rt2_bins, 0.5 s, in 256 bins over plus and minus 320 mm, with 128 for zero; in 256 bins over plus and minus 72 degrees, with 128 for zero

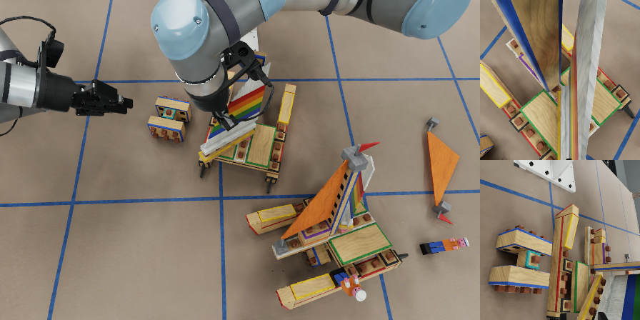R 434 -225 206, -15 79 -59, 10 61 79, 33. L 484 -1 218, -11 18 -98, 85 53 0, 4. Camera 851 -9 816, -41 6 -91, 5 100 5

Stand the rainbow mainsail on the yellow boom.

0 128 128 128 128 128 128 161 129 128 126 128 128 129 255
